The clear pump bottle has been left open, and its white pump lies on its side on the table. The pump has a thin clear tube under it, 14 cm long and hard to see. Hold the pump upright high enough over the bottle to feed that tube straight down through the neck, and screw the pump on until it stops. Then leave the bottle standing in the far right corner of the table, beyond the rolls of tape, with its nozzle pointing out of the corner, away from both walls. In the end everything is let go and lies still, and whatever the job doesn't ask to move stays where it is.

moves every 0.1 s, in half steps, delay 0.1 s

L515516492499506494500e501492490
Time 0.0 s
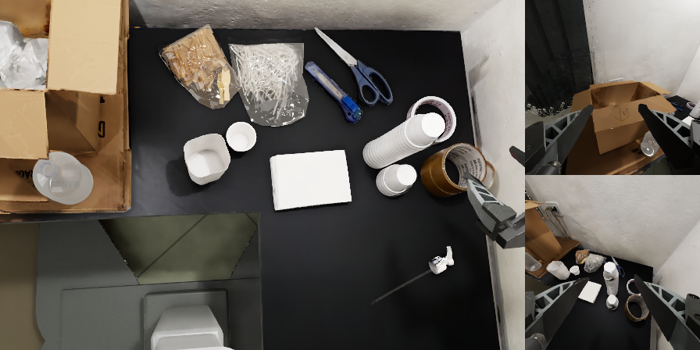C578 R598655284465558573591504541082e569636180 L396622273529529591595500470083e435630167

L547550468497522477500e506472467
L576588431496532457500e512448441
L578602401495528447500e516430427
L563590391494518451500e515428433
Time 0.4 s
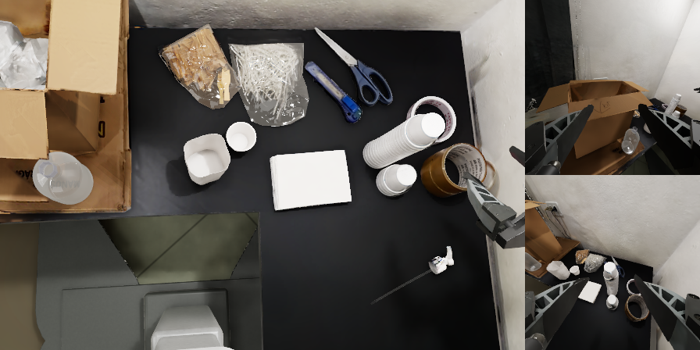C578 R598655284465558573591504541082e569636180 L407632265549520585587483454083e436625161

L537560418492508467500e510446457
L515528460494502485500e505474480
L504508488
hold
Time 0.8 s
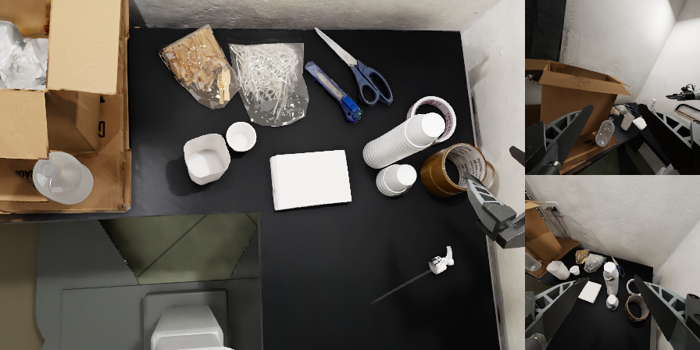C578 R598655284465558573591504541082e569636180 L413641252557513581579465450083e438616153

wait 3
L501512504e498502502
L502542518499498506500e493508507
L503582539498496512500e484518516
L511614554500496514500e476526525
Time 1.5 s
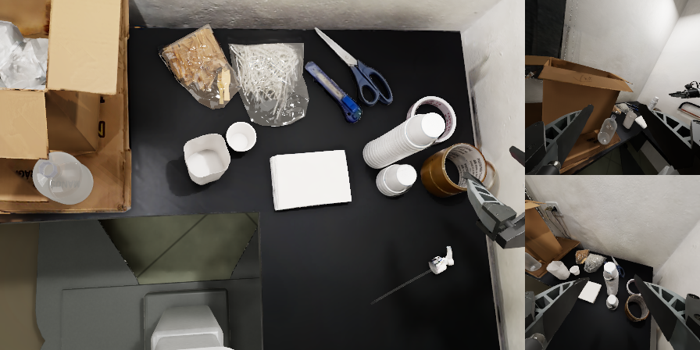C578 R598655284465558573591504541082e569636180 L413648254556515582581468451083e437617154

L526636560500498516500e469530532
L544646560500502518500e467532538
L559644556503506521500e464532542
L571632546505510523500e464530544
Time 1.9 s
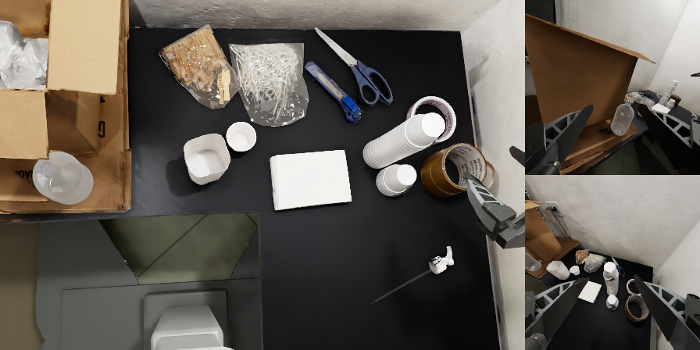C578 R598655284465558573591504541082e569636180 L421680266552522583585482451083e431623161

L576614532507512521500e466524542
L576592518510514517500e468520540
L568572507508514513500e473516535
L552550501507512511500e480512528
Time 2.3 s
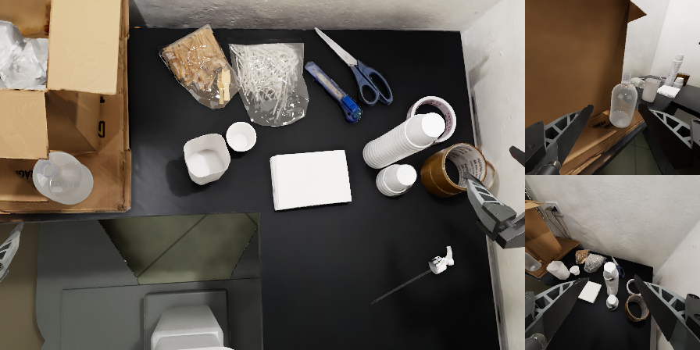C578 R598655284465558573591504541082e569636180 L436699270555524580583496444083e425627168

L530528500505508507500e488508517
L510510501e495504509
L499502504
L497500504
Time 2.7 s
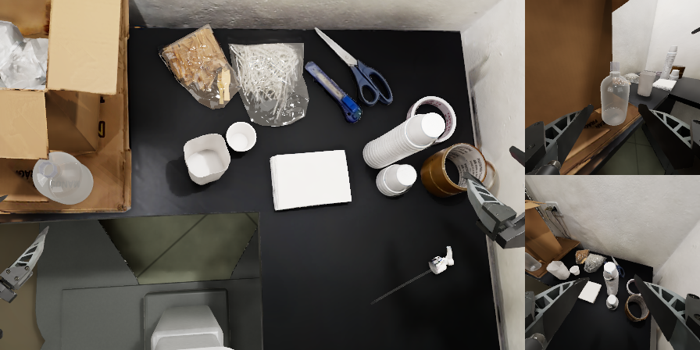C578 R598655284465558573591504541082e570636180 L440703270557524578581500441083e423628171

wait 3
R500508502499496496500e508498501
R497532510494484483500e530492502
R496568516486466468500e560480506
R492600513480450457500e585468511
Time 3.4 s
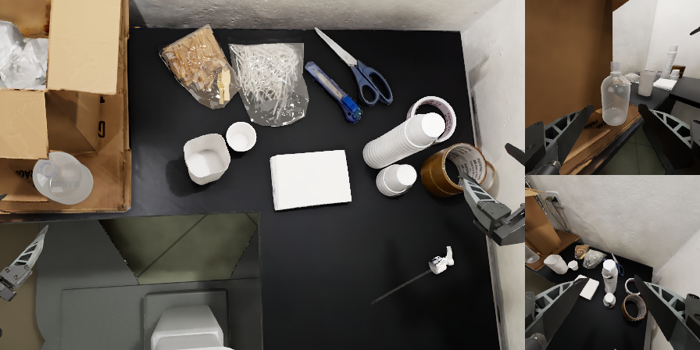C578 R598659286464564568587497549082e574634181 L440703270557524578581500441083e423628171

R492626499473434446500e601456517
R495644475468420441500e607444526
R505650446465410443500e608432537
R524648414461406446500e599426542
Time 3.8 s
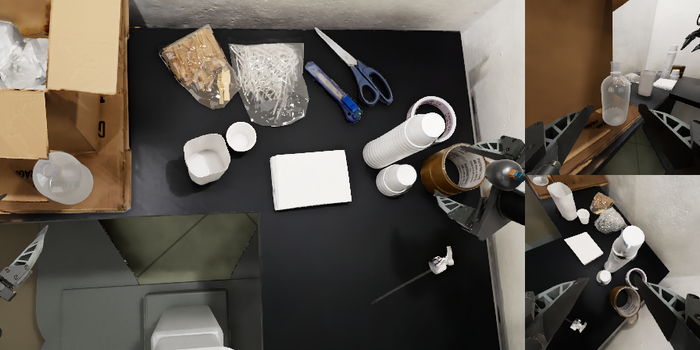C578 R598685284469588537547481586082e593625185 L440703270557524578581500441083e423628171

R545632387456406452500e588424548
R563606375457410460500e574428550
R573576379458424468500e556436546
R568548398465444477500e539450540
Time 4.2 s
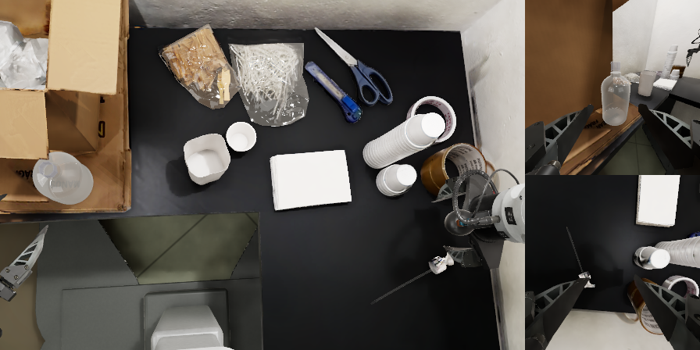C578 R610710261493599491473507596082e611610195 L440703270557524578581500441083e423628171

R547524436478466487500e523470525
R520510470491486495500e509488509
R505504493
hold
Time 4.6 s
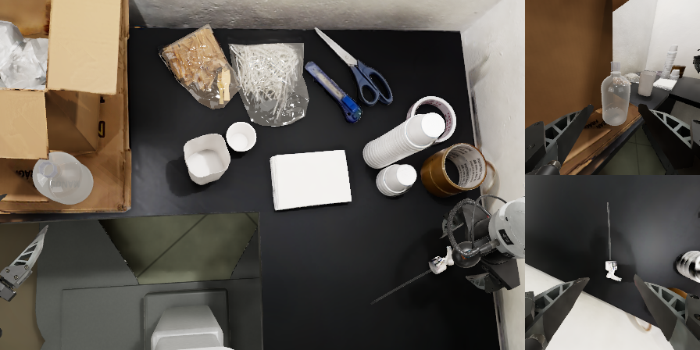C578 R616713253501598481460518590082e615605199 L440703270557524578581500441083e423628171

hold
hold
R501508496494500503470 L507502507
R499516494489502507470 L514504516
R498518498489504509483 L521504521
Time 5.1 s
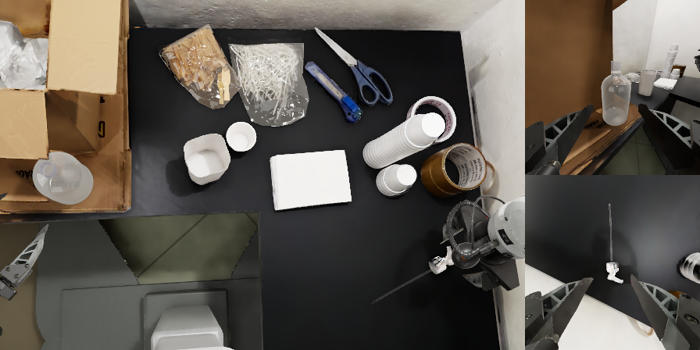C578 R616714252499598478460520589063e615606201 L440703271557525578581500441083e423629171

R498520498489504509500 L523504521500498498500
R498520498489502507500 L521504521
R496520497491502507500e500510530 L522504519
R494520497493504505500e502504527 L519504521
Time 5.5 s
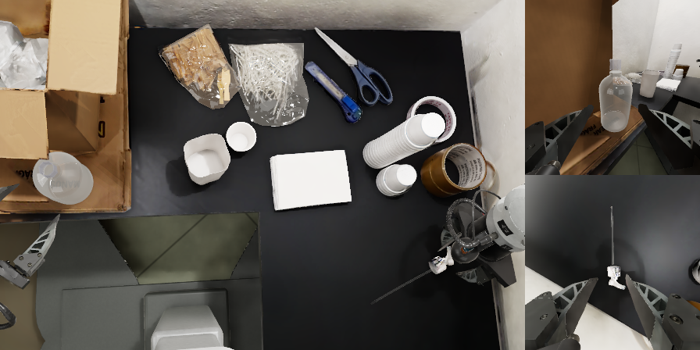C578 R615719251493595470460525588053e614610206 L444705276557524579581500441083e425631173

R501518496494502503500 L519504521500498500500
R498512500 L512502514
R498510500 L513500512
R498512498 L512502514
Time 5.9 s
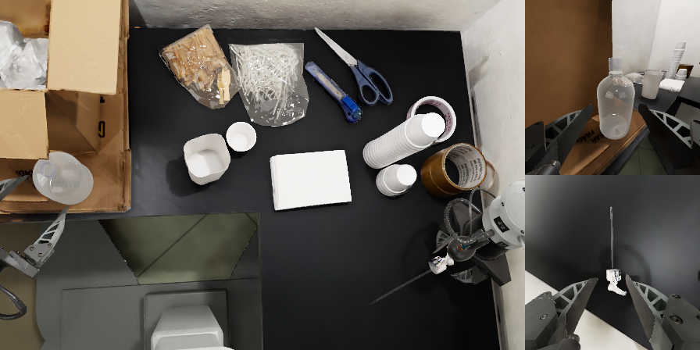C578 R615722250491594467461527588053e614611209 L446706278556525579582501442083e427633175

R499514496e501498508 L514504514
R498512498e503496508 L513504512
R502510498 L511504512
R500510500 L511502512
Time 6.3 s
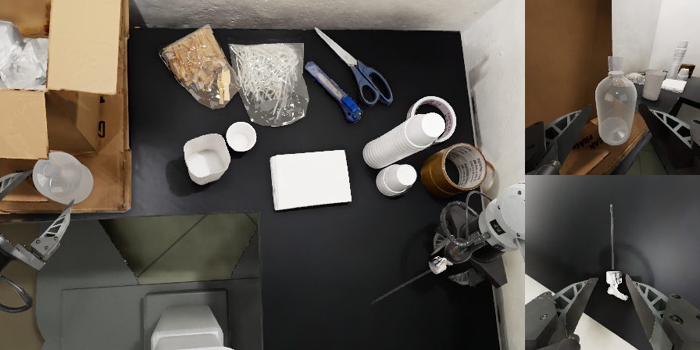C578 R615724249491594467460527588053e614612210 L448706281556525579582501442083e427634176

R498510500 L511502512
R498508500500500500485 L511502510
R498506500500500500485 L509504509
R498504500500500500492 L507504507
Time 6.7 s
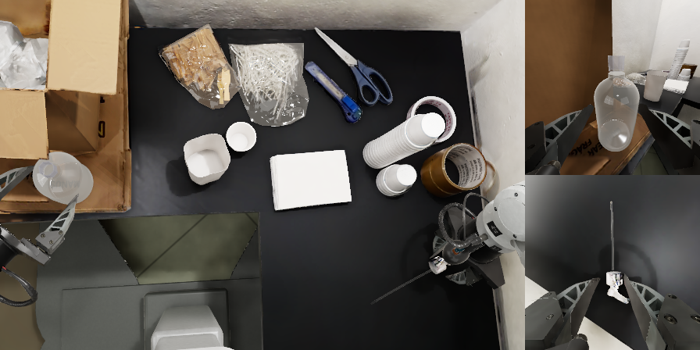C578 R615726248491594467461527588040e613613210 L449707283556525579582501442083e428635177

R498504500 L507502507
R498506502 L507502505
R498506502 L507502505
R498504502e505494507 L507502505
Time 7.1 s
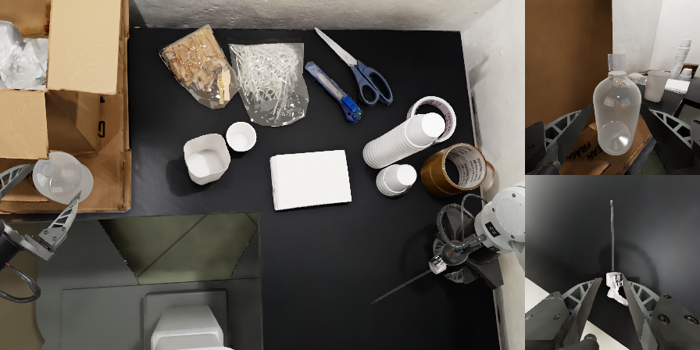C578 R615727248491594467461527588039e613613211 L450707284556525579582501442083e428635178

Re505492507 L507502505
L507502505
R500502502 L507502505
L507502505
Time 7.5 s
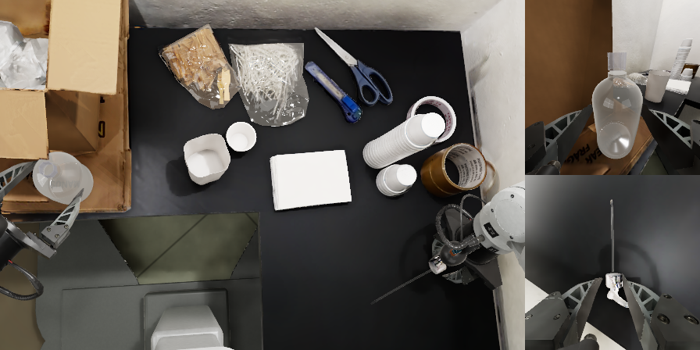C578 R615727248491594467460527588039e613612211 L451707285556525579582501442083e429636179

R498502502 L507502505
R498502500 L507502507
L507502507
R500502498 L505502505
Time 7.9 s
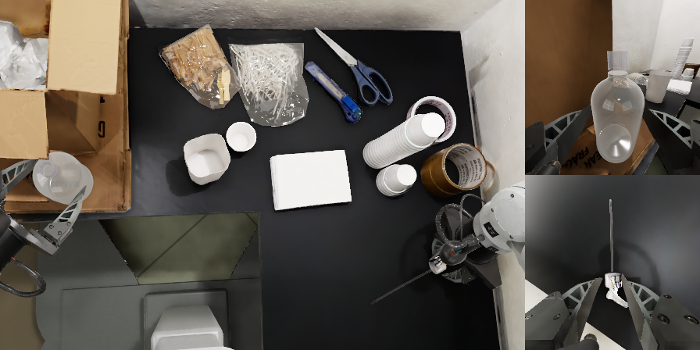C578 R615727248491594467461527588039e613613211 L452708287556525579582501442083e429637180

R500502498500500500461 L504500501500500498460
R500502498500500500461 L504500501500500498460
R500502498500500500475 L504500501500500498460
R500502500500500500475 L504500501500500500460
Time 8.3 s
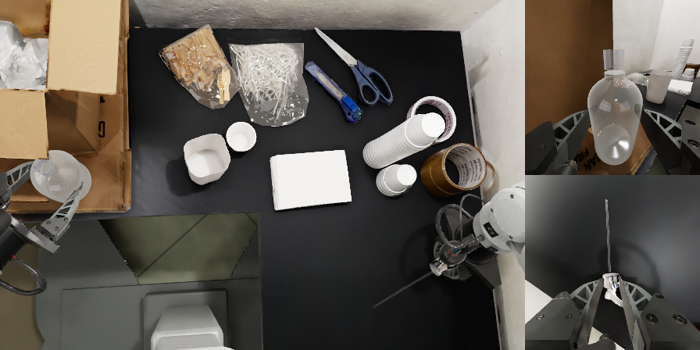C578 R615727248491594467461527588027e613613211 L452708287556524579582500442069e429637180

R500500500500500500475 L504500499500500500460
R500500498 L502500498500500500460
hold
hold
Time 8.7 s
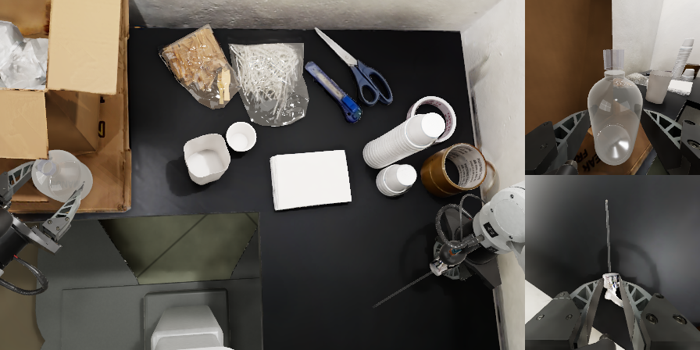C578 R615727248491594467461527588027e614611211 L452708287556524579582500442069e429637180

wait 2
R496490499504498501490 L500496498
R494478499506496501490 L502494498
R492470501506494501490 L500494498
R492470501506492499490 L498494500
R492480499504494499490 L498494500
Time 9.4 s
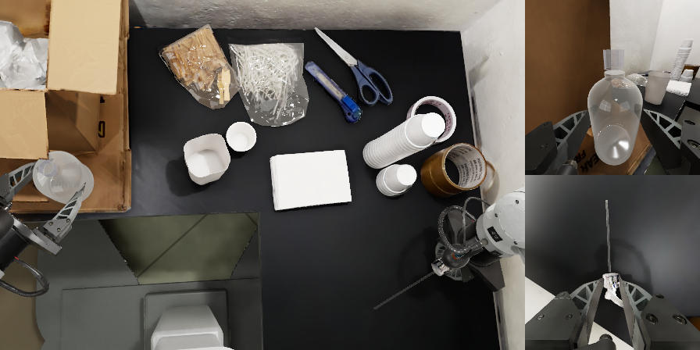C578 R614723248492595471458524588027e616607210 L453707286556524579581500442069e430636179

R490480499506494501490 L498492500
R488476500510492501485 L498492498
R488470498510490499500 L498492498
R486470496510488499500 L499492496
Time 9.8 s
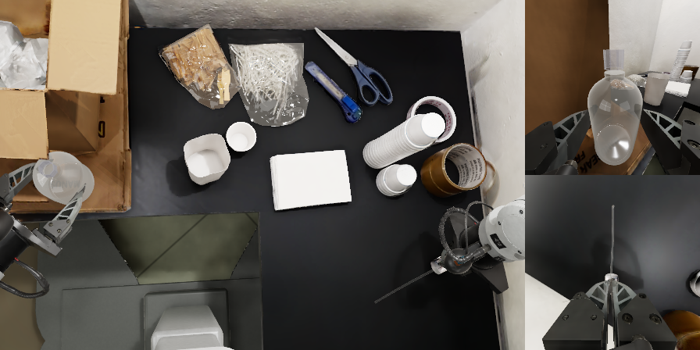C578 R612718249494597477454518587000e619599209 L453706286556524579582500442069e430636178

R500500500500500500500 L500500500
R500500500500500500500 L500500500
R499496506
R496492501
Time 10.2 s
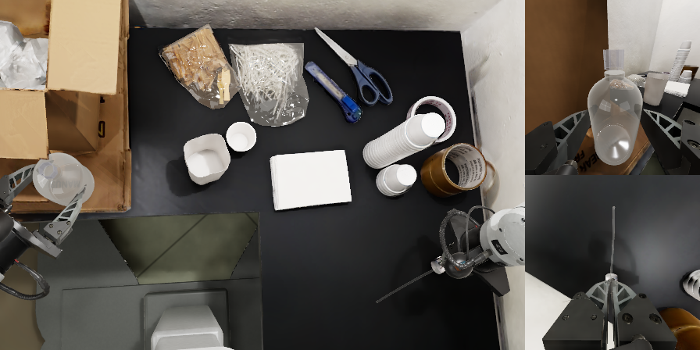C578 R612717250495598480452515586000e620594210 L454705285556524579582500442069e430635177

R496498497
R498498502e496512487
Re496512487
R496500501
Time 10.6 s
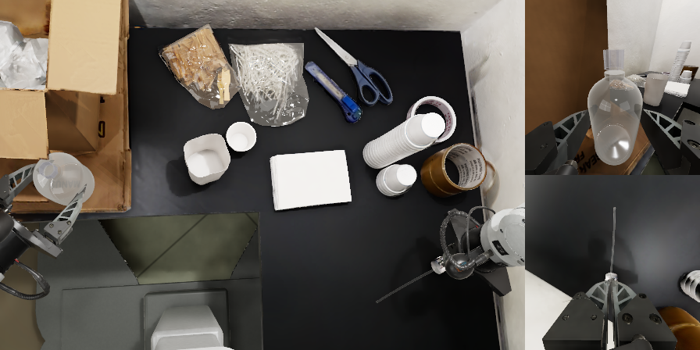C578 R611717249495598479452516586000e621594209 L454705285556524579582500442069e430635177

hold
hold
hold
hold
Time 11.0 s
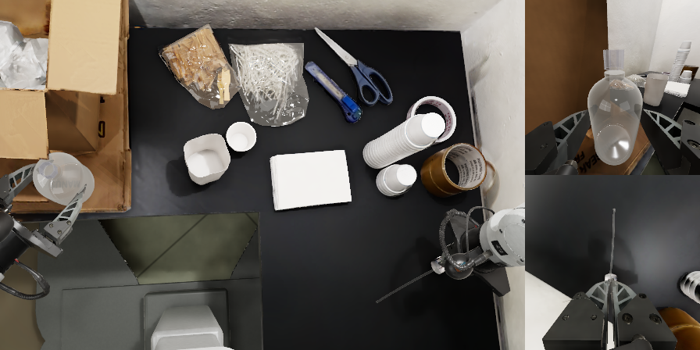C578 R611717249495598479452516586000e620594209 L453705285556524579582500442069e430635177

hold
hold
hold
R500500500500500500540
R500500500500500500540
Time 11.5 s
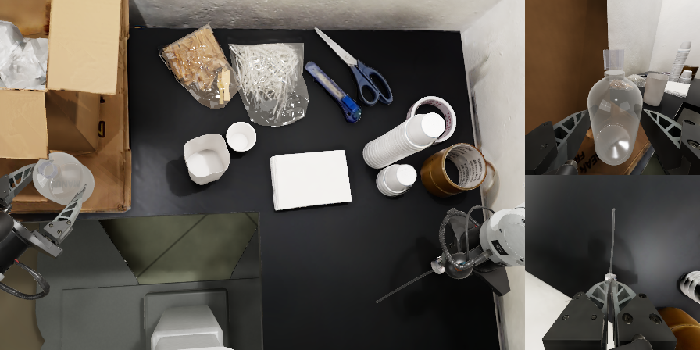C578 R611717249495598479452516586005e620594209 L453705285556524579582500442069e430635177

R502502500502502502538
R506502501502504502518
R508504497502504502505
R506504499
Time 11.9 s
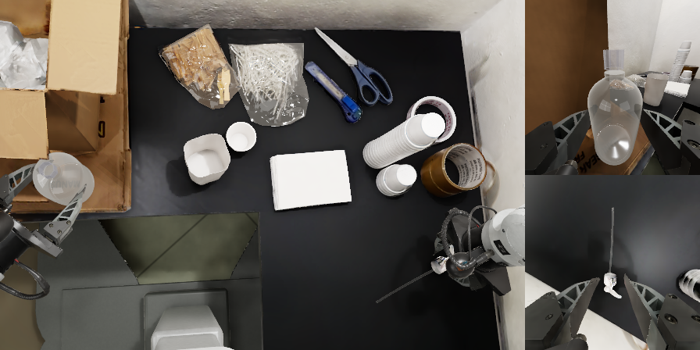C578 R612717250493598480453514587048e620594208 L453705285556524579582500442069e430635177

R506506497502504502500
R508506499502506502500
R508504499501506504500
R506504501503504504500
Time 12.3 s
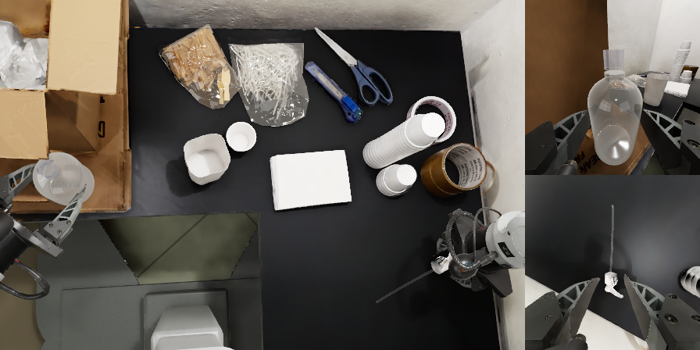C578 R613718249491598482455512588048e620595208 L453705285556524579582500442069e430635177

R508504501504504503500
R508506497502506502500
R508506499502506502500
R508506501504504503500
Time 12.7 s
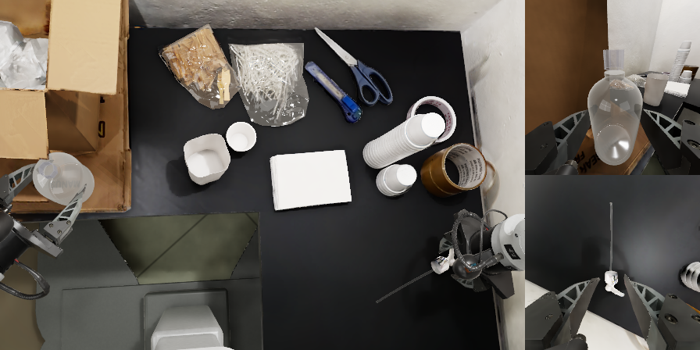C578 R614718250489598484457510590048e620595207 L453705285556524579582500442069e430635177

R506504503504504503500
R506504499
R504506499502504502500
R504508499501504504500
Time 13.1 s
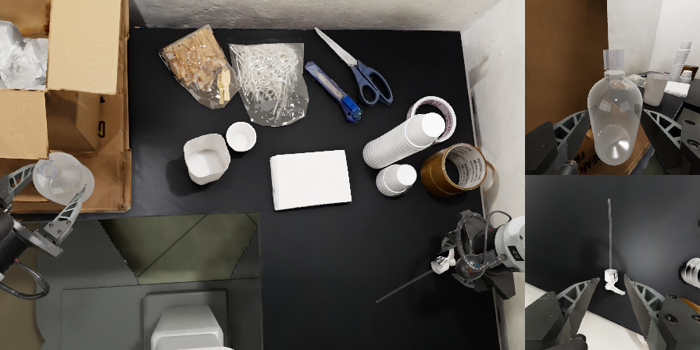C578 R615719250487598486458508591048e620596206 L453705285556524579582500442069e430635177

R506508501
R506506503502504502500
R502506500
R502508498
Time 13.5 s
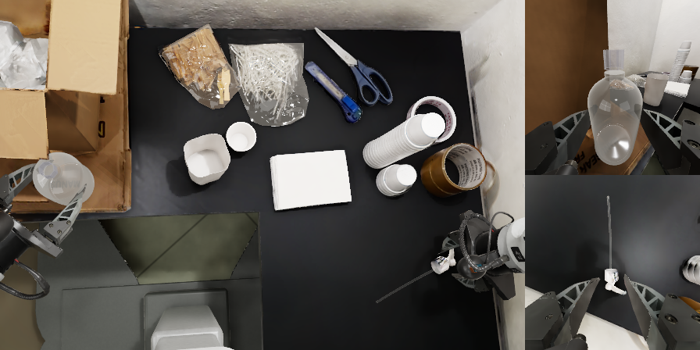C578 R616720250485598486460507591048e619597206 L453705285556524579582500442069e430635177

R502508500502502502500
R504508501
R504506501502504500500
R502506500
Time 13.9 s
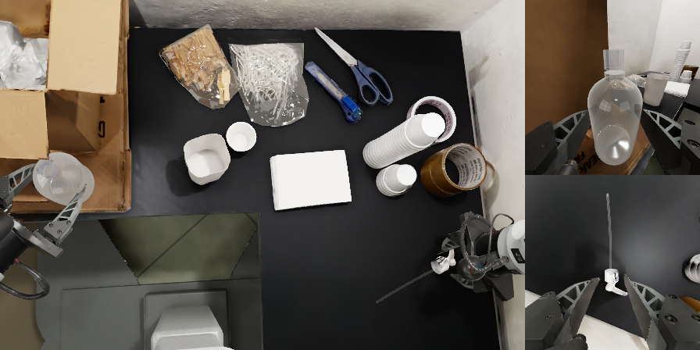C578 R616722250484598487461506592048e619598206 L453705285556524579582500442069e430635177

R500508500
R500510498
R500508500
R502506500
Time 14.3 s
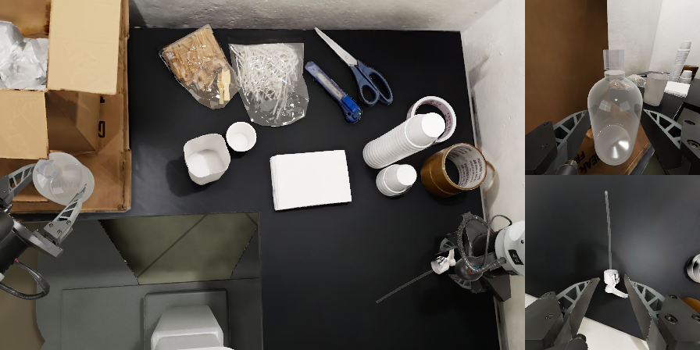C578 R616723250484598488462505592048e618600205 L453705285556524579582500442069e430635177

R502506500
R500508498
R500510498
R500510498
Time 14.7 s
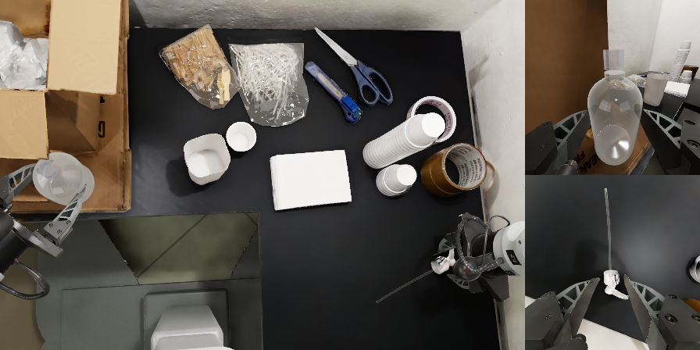C578 R615724250484598488462505592048e618601205 L453705285556524579582500442069e430635177

R500506500
R500506500
R500508500
R500508498
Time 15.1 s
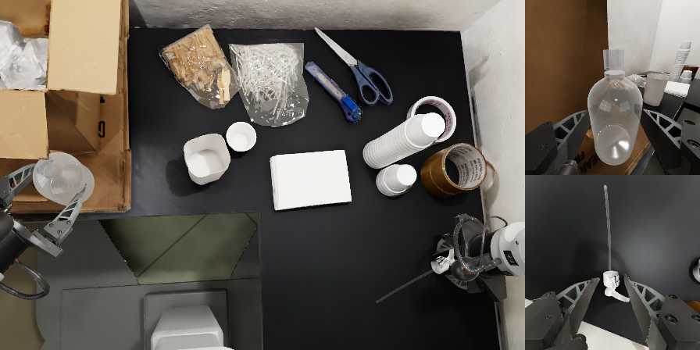C578 R615726249484598488462505592048e617602205 L453705285556524579582500442069e430635177

R500508500
R500508500
R500508498
R500508498
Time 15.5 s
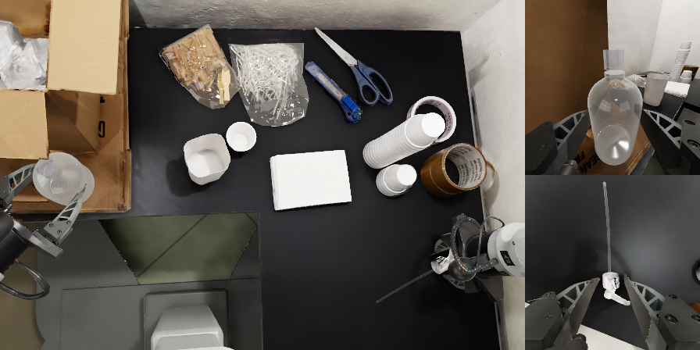C578 R615727249484598488462505592048e617604205 L453705285556524579582500442069e430635177

R500506500
R500506500
R500506498
R500508498
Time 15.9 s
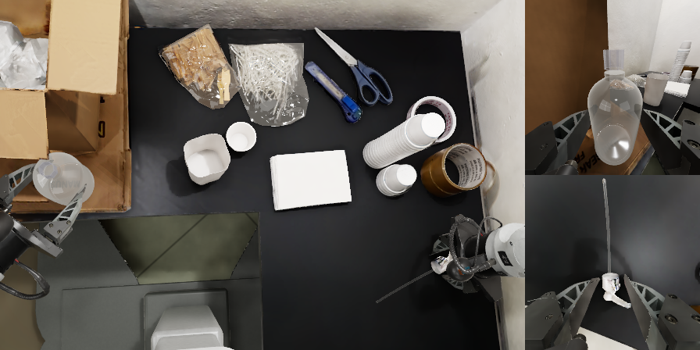C578 R615728249484598488462505592048e616605205 L453705285556524579582500442069e430635177

R500508498
R500506500
R500506500
R500500500
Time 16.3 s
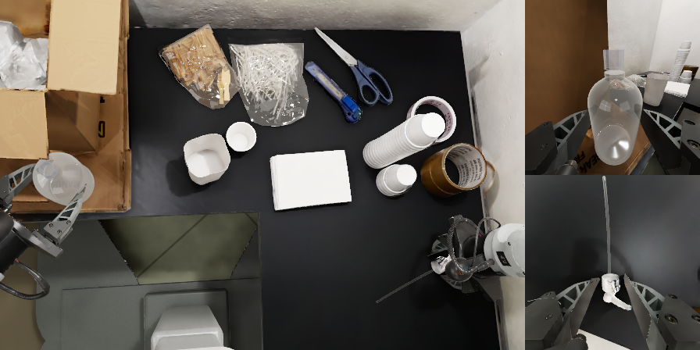C578 R615729250484598488461505592047e616606205 L453705285556524579582500442069e430635177

R500500500
R500498500
hold
hold
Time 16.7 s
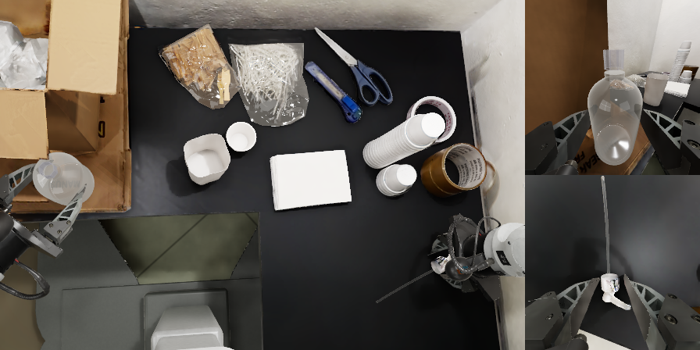C578 R615729250484598488462505592047e616606205 L453705285556524579582500442068e430635177

hold
R500500498500498500460
R500498498500498500460
R500500500500500500467
R500500500500500500475
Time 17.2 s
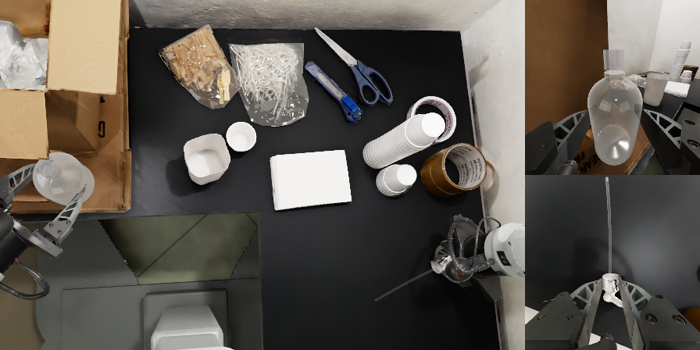C578 R615729249484598488461505592026e616605205 L453705285556524579582500442069e430635177

R500500500500500500475
R500500500500500500475
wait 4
R500494500 L504498497
R500488500 L507494493500502500490
R498480502502498498490 L510496489500504498490
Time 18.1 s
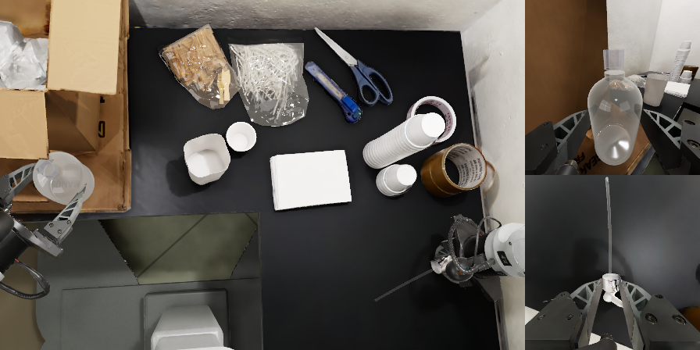C578 R615728249484598488462505592026e617603205 L454704285556524579581501442068e430635177

R494474499506496499490 L510496489
R490470499508494499490 L510496489498504500490
R491472495506494499490 L512496487
R490482497 L507498491
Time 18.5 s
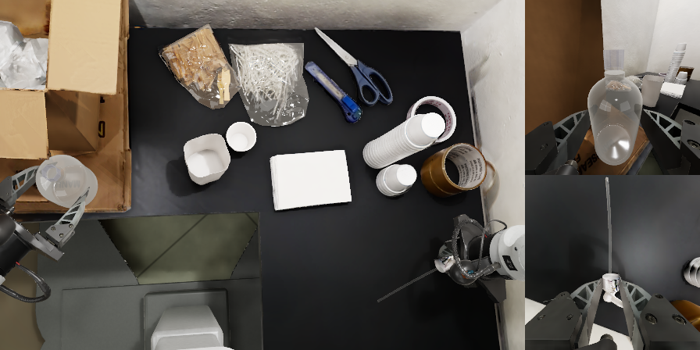C578 R614723250486599492459501591026e619598204 L455703284558524578580500440068e429634176

R490482497504494499490 L507500491500502500490
R490476501508492497490 L509500493500504500490
R488472498510490497490 L511500491
R486474496510492497490 L509500491
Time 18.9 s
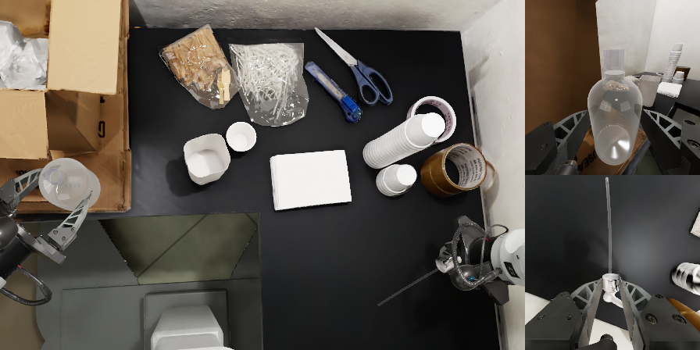C578 R612718250488599497454497589026e619592200 L457703283559524577579500439068e429634175

R486474496510492497490 L510500489500504500490
R488478500510494499490 L507500491
R486478500510494497490e477510444 L509500491
R486476500513490496490e471516434 L512500489500504500490
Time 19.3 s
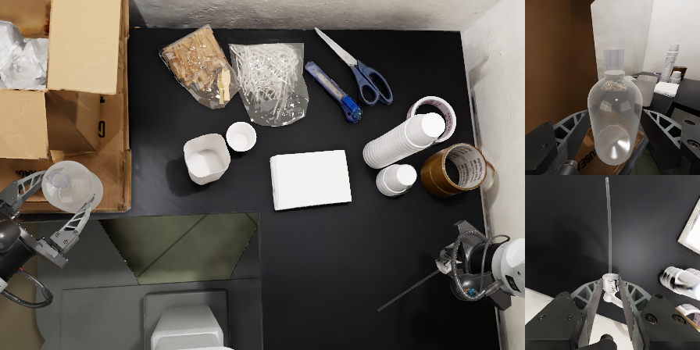C578 R610713249490599503449492586026e617590192 L458703281560524576578501438068e429634175

R481474504514490498490 L513500490
R483472506514490498490 L512500489498504498490
R486480500510494499490e468514451 L509500491
R486480500512492498490e459522444 L509500491500504500490
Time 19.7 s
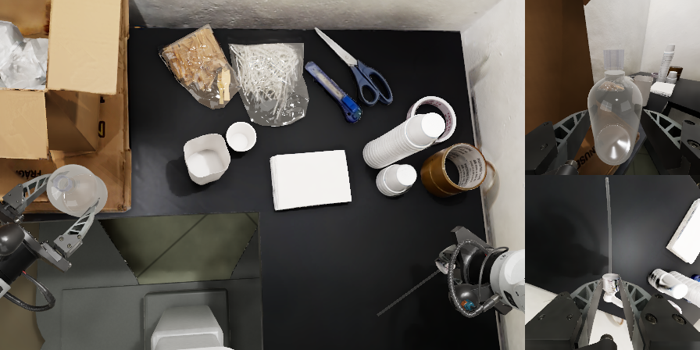C578 R607709249491599511444485581026e612592181 L460703280562524575577500436068e429633174

R485476506517492496490 L512500487
R481472508516490498490 L514500486500504500490
R484476500515490496490e458510452 L514500488498504500490
R484476500515488496490e447518446 L513500490500506500490
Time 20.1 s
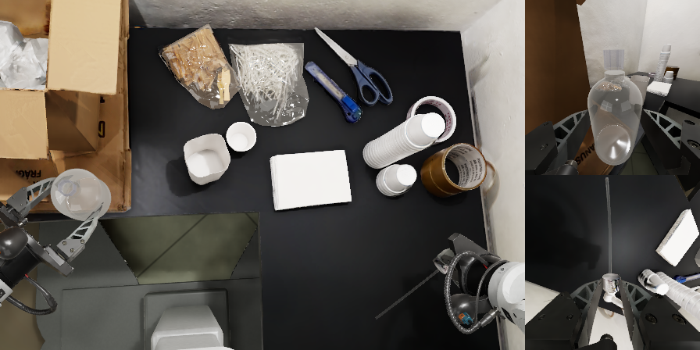C578 R605705250493598521438479576026e606593173 L461703279563524573576500435068e429633173

R479474505516490498490 L514502488
R483472508519488496490 L512504487498504500490
R486478500515490496490e451508461 L512502487
R484480498513490496490e443516458 L514500488500504500490
